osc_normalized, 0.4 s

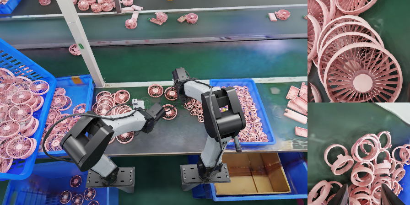R 385 -200 53, 40 -40 -83, 27 -81 52, 33. L 262 123 57, 55 47 -69, 24 -88 -41, 97. Camera -119 3 825, 52 0 -86, -3 -100 -2

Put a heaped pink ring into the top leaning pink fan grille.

[0.026, -0.015, -0.039, 0.000, 0.000, 0.000, 0.34, 0.008, 0.009, -0.019, 0.000, 0.000, 0.000, -1.00]
